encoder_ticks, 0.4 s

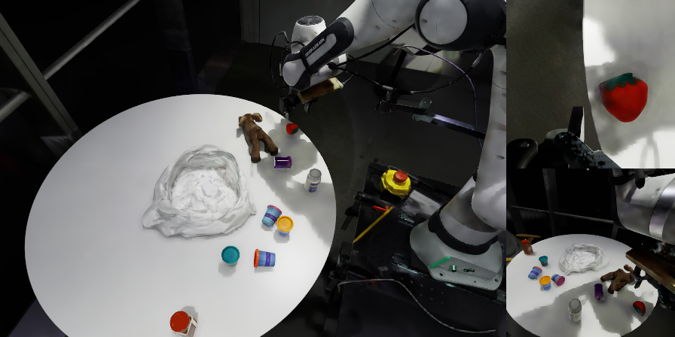R joints -20 27 -11 -118 7 145 4, 505 -305 111, -2 -1 -100, 64 77 -2, 76. Camera 327 497 860, 24 -55 -80, -92 -40 0
1820,2353,1926,705,2125,3700,2092,76

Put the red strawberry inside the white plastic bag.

1803,2395,1943,729,2147,3724,2076,76
